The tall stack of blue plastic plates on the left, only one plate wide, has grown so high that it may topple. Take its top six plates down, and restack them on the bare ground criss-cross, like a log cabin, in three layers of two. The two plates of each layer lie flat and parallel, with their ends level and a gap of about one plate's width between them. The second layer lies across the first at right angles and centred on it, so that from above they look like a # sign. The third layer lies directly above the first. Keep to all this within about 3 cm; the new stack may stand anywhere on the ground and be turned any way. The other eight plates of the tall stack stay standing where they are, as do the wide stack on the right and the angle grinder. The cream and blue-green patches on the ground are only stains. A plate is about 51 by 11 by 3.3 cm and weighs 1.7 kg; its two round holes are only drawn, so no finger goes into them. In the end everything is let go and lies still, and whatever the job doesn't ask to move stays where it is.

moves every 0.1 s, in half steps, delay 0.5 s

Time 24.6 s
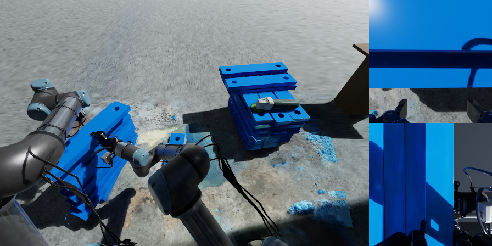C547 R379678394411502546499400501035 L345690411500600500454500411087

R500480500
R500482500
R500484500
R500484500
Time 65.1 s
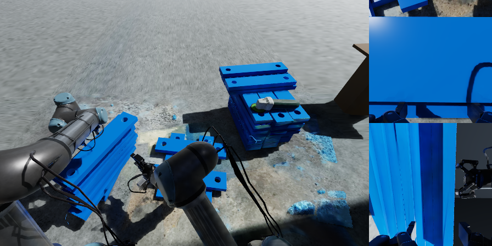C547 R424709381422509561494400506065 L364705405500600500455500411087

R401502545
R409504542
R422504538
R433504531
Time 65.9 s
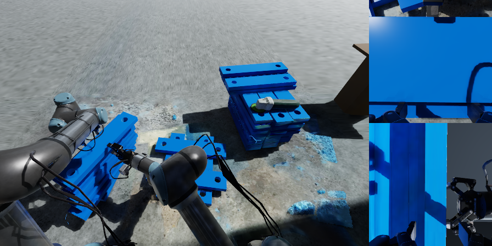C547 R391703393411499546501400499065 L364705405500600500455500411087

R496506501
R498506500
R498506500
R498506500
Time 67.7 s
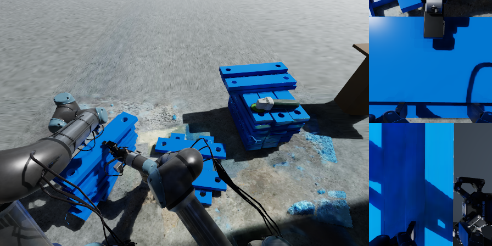C547 R384704397411500546500400500060 L364705405500600500455500411087

R500494500500500498465 L459554517
R500486500 L474566511
R500476500 L485566506
R500464500 L490564503
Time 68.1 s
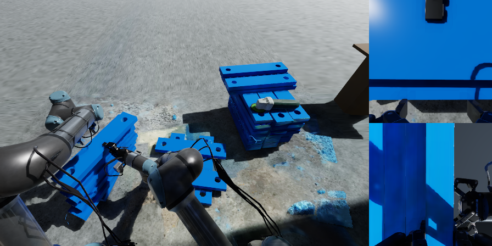C547 R384704397411499546500400500035 L356705409501600500455500411087

R500458500 L492548499
R502452500 L494532499
R502456500 L494520497
R502464500 L494512497
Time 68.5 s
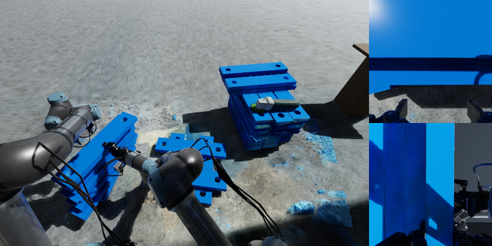C547 R384704397411500546500400500035 L351710412501600500455500411087

R502472500 L494508497
R500476500 L496506497
R500480502 L496506497
R500486502 L496506499
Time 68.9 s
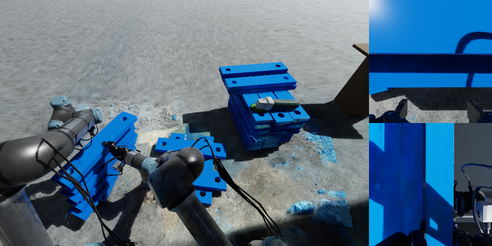C547 R384702397411502546499400501035 L350716413501600500455500411087

R500490502 L496504499
R500494502 L496504499
R500494502 L496504499
R500496502 L496502499
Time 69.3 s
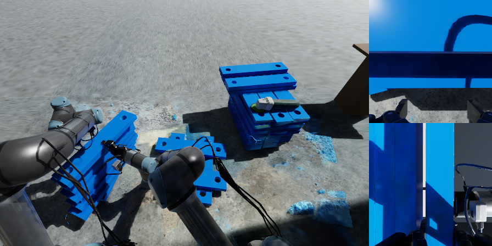C547 R384699397411501546499400501035 L350717412501600500455500411087

R500496500 L496502499
R500496500
R500496500
R500496500
R500496500
R500496500
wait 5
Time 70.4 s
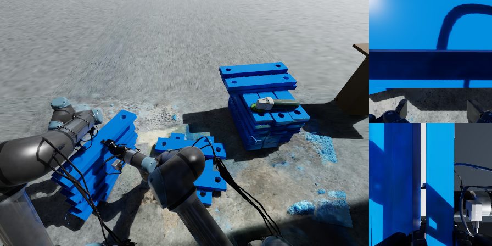C547 R384698397411501546499400500035 L350717412500600500455500411087

hold
R511500495
R522500489
R545500478
R567500467
R596500450
R619498439
R650504434498498498490
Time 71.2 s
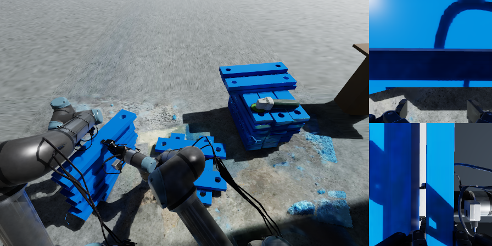C547 R384697397411500546500400500035 L349717412500600500455500411087

R675510431497496495490
R692526453492492487490 L512498500
R701542473489488480490 L522496499
R698564511486482470490 L531496498
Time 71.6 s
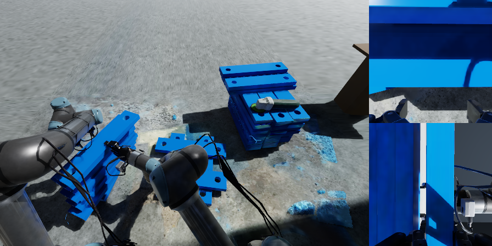C547 R392697393411500546500400500035 L349717412500600500455500411087

R692582540483478463490 L535494497
R683596567482474457490 L533494494
R677604582480472455490 L529494492
R673608592480472453490 L528494490
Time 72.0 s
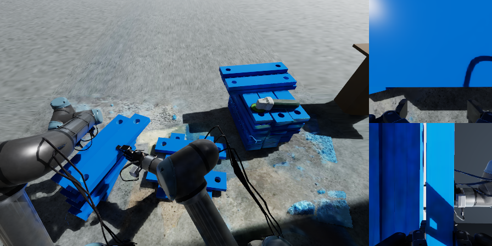C547 R411698386411503545498400501035 L350717412500600500455500411087

R671608596480470451490 L526494487
R668610598482470451490 L530492486
R666610597484470451490 L532492484
R646620582488474458490 L537492483
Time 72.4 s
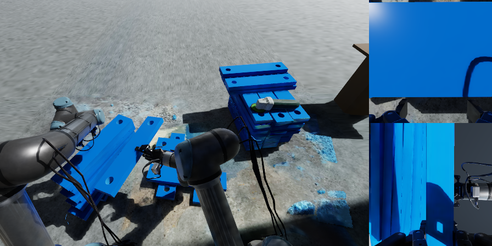C547 R434707390409519537482402506035 L353717412500600500455500411087

R626628572489478464490 L537492481
R589630546491484475490 L539492481
R557630528494490483490 L539492481
R533618513495494491490 L539494481
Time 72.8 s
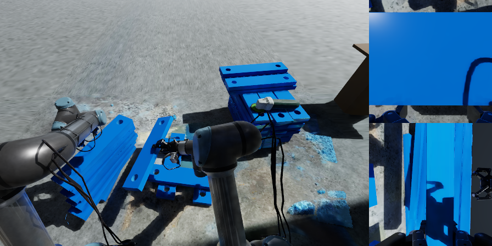C547 R454720403412540524461409509035 L356716411500600500455500411087

R516602502497496495490 L537494483
R508582499 L528494486
R503566496 L521496491
R501546496 L513498494
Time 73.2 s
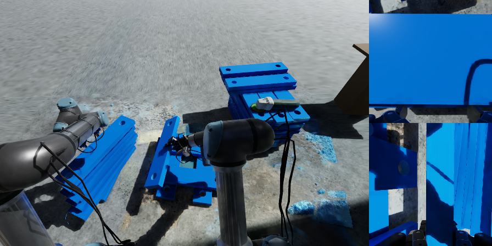C547 R470734413418555515446416508035 L360716409500600500455500411087

R501532496 L509498495
R501520496 L506500497
R501514494 L505500497
R501510494 L504500499
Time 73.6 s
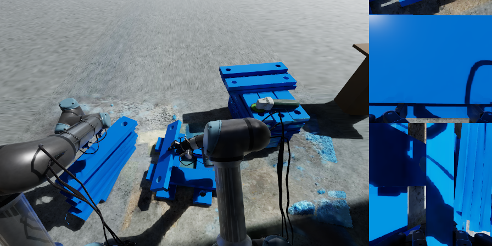C547 R473745414419557513443418508035 L364715407500600500455500411087

R501510494 L504500499
R501508494
R499508494
R499508494
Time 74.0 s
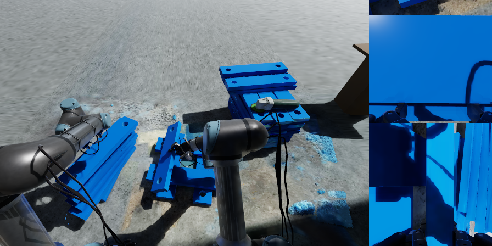C547 R473749414419558513443418507035 L365715407500600500455500411087

R499508494
R499508494
R499508494
R499508494
R499506496
R501504496
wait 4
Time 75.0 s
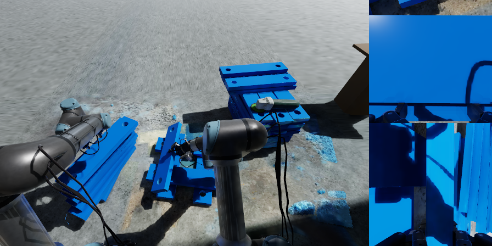C547 R473750414419558512443418508035 L365715407500600500455500411087

hold
R500498500500500500531
R500500502500500500531
R500500502500500500531
R500502502500500500531
R504512501500500500529
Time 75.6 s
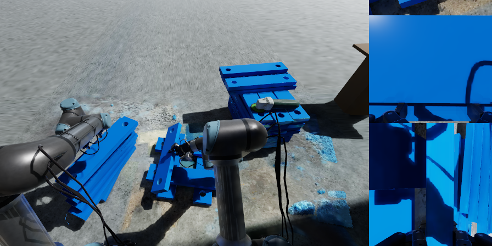C547 R473751414419558512443418508035 L365715407500600500455500411087

R508524501500500500513
R514538500
R516546498
R519550496
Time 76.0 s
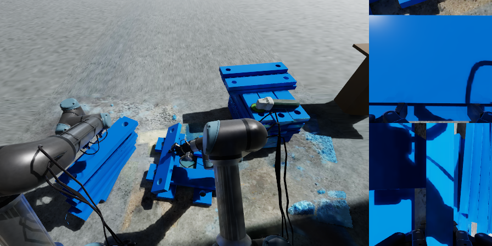C547 R473751413419557512443418508044 L365715407500600500455500411087

R521554497
R529546496
R537538493
R547526492
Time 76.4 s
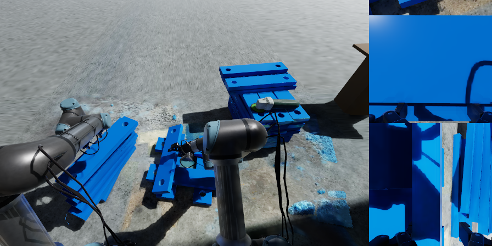C547 R474753414419557512444418508066 L365715407500600500455500411087

R554518491
R554502491
R552486491
R543452494
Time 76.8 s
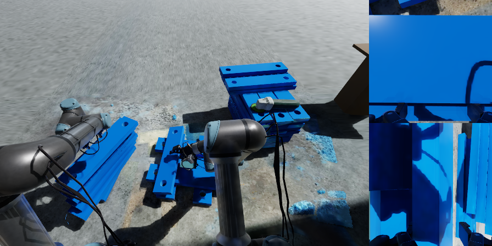C547 R476758413419557512444418508066 L365715407500600500455500411087

R535426495
R523392493
R515364492500502500500
R469356476501506510500
